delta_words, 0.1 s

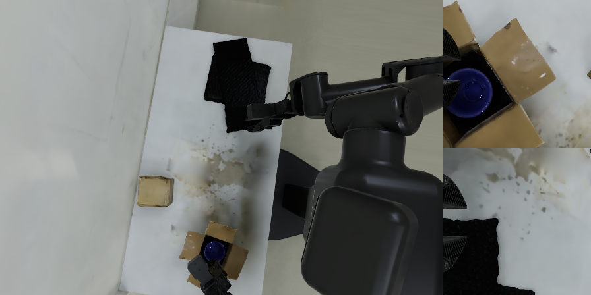R 109 1023 202, -49 87 -5, -12 -1 99, 31. L -48 973 -334, -20 98 9, 79 11 60, 23. Camera 1148, 0 99 10, 100 0 0

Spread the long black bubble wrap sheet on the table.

R right 4 down 5 away 3 tipright 1 close 1 L left 7 up 3 near 6 tipnear 5 cw 2 tipright 3 open 1
